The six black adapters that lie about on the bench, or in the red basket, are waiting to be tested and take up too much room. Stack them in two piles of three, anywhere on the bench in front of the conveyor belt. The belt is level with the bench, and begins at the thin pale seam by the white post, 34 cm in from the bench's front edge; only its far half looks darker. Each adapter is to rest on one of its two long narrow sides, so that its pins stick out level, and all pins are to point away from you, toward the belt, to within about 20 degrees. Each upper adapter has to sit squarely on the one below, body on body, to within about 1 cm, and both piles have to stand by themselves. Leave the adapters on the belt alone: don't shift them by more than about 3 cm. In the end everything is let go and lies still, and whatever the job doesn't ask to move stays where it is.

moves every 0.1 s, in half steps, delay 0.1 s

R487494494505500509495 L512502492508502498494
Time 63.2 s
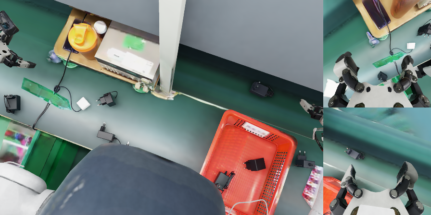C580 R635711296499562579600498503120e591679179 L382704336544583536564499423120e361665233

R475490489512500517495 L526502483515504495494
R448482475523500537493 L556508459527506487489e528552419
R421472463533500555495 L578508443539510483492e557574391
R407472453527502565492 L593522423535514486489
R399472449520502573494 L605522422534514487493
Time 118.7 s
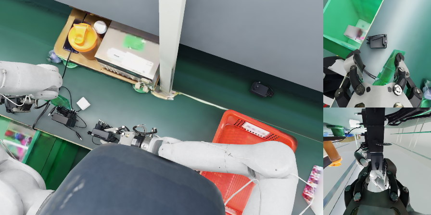C580 R446720264406522527473500404030e570662239 L359736299427568493490499599086e385619286

R501508502
R500506500
R500506500
R500506500
R503506501
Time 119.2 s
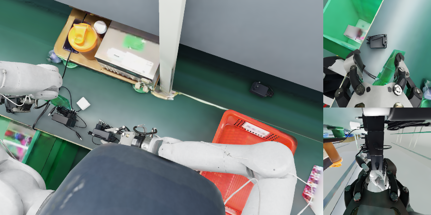C580 R446721264406521527473500404030e570663239 L359736299427568493490499599086e385619286

R503508501
R502510499
R502512499
R500500500500500500490
hold
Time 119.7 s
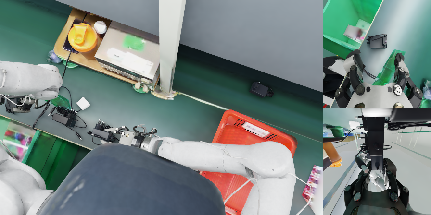C580 R445721264406521526473500404030e570663239 L359736299427568493490499599086e384620286

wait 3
R501502502500500500523 L483514499
R503502501500500500523 L468528498
R503500501500500500519 L454538494
L449544491
R513498496 L457534491
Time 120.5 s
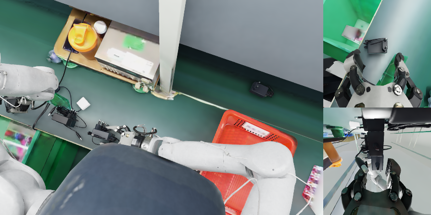C580 R446721264406521526473500404052e571663238 L352744299427568493490499600086e384623286

R525494492 L473522494
R544492488 L489510499500500500460
R558486485 L498504501500500500460
R556490486 L501500502500500500460
R547490489e543488469 L501500502500500500460
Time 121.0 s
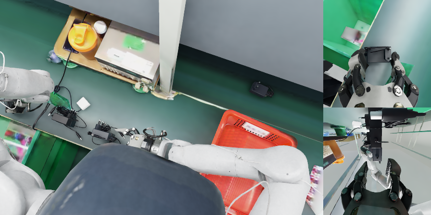C580 R458719260406521526473500404052e578659235 L348746298427568493490500599065e384626286

R525494494e527498479 L503500501500500500460e513498506
R509496501 L503502501500500500460e513498506
L501500502
hold
hold
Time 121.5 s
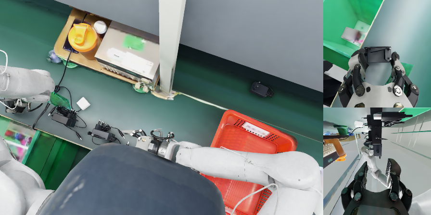C580 R460718260406521526473500404052e583657232 L348746298426567493490500599065e384625286

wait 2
R504492499500500500508 L500488500
R508484499500500500508 L502476499
R519468500500500500515 L497442499
R527456500500500500511 L496416501
R529450499502502499516 L505418503501506497490
R531450498502502499511 L513428500502512493490
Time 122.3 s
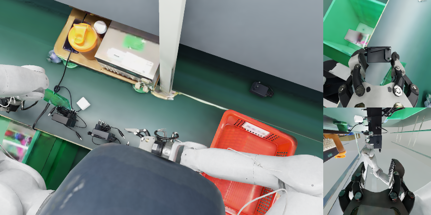C580 R465709259406521527473500404076e588652228 L349731298428569495494500600065e379612280

R527454500500500500516 L527452491503526482490
R525460500500500500511e530478469 L539472489502538474490
R517472501502500499516e523488474 L549482478494546468490
R511480503500502500511 L553482481491552465490
R505490503500500500507 L550480479482552466490
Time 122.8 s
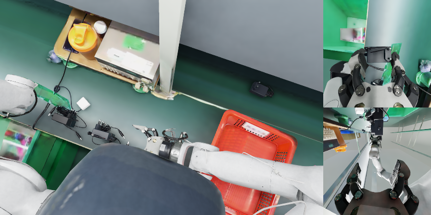C580 R470702259406521527473499404098e593647224 L361726296450585516531500595065e377597270

R503496501 L546480479479552467490
L544482479472552467490
L544482479469550468490
L542482486467550471490e518474490
L542484488463552470490e511490501
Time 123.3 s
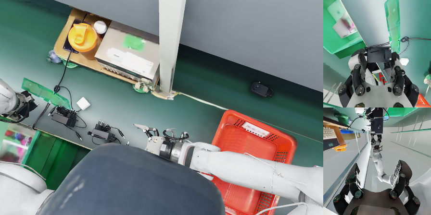C580 R470701259406521526473500404100e594646223 L378722289492600501578505563065e384585268

L545484489461552471490
L546484493460552475490
L547488491458552480490
L549490490458554482490
L551490490460554486490
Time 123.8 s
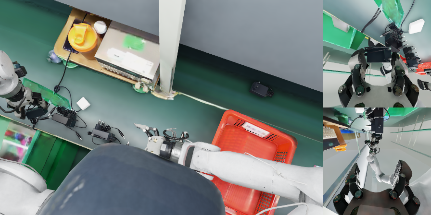C580 R470701259406521526473500404100e594646223 L391718284505592461599502516065e391588275

L551490488460554492490
L553492487461556498490
L553492487465554503490e569536551
L544502488474544504490e561534539
L537510490480534504490
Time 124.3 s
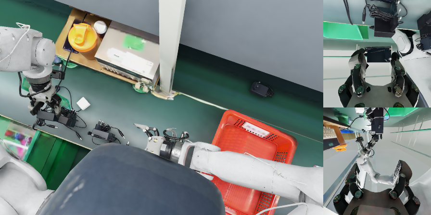C580 R470701259406521526473500404100e594646223 L402716281483577439597500474065e402596286

L519524494489520504490
L508538499496508501490
L499532498
L502522499
L501512502
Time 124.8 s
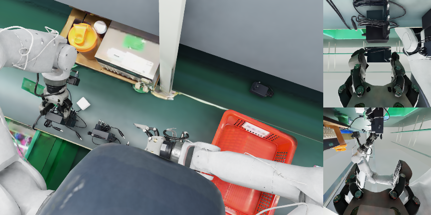C580 R470701259406521526473500404100e594646223 L405722280476573436594500466065e409603291

L501504502
hold
hold
L499506504
L497510505
L497508503
